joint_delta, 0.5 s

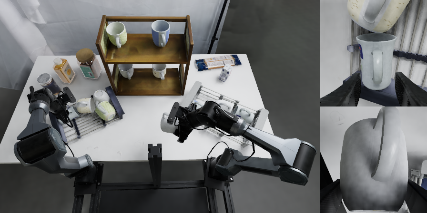R joints 69 63 -47 -1 58 -15, 144 -114 196, 23 30 -92, 91 -41 9, 74. L joints 24 81 -50 -1 48 84, 263 428 120, 26 12 -96, -79 -54 -28, 40. Camera -162 -22 900, 49 -2 -87, -2 -100 0

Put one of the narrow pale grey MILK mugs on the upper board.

R500500500500500500460 L504543550482390526499
